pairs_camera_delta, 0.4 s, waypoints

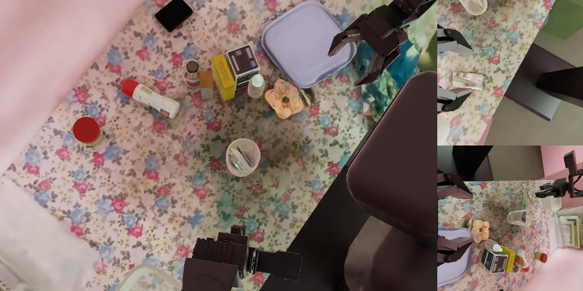R 249 -153 1064, -54 56 62, -62 -77 15, 70. L 39 215 1095, 15 14 98, -14 98 -12, 61. Camera 1199, 0 -20 -98

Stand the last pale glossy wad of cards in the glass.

R: rotation rx=+0.3 ry=+0.2 rz=+0.0 grip=+1 | L: position x=+10 y=+26 z=+15 rotation rx=-2.5 ry=-6.5 rz=+5.6 grip=+2
